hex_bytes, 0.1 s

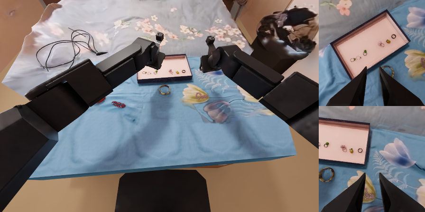R 220 442 484, -12 85 52, 98 0 22, 32. L -12 432 492, 23 85 47, 89 0 -45, 29. Base. Camera 550, 0 86 51, 100 0 0

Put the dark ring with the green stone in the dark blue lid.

800800800800800800AC37FA7F07FE8057F77FCB34800800800
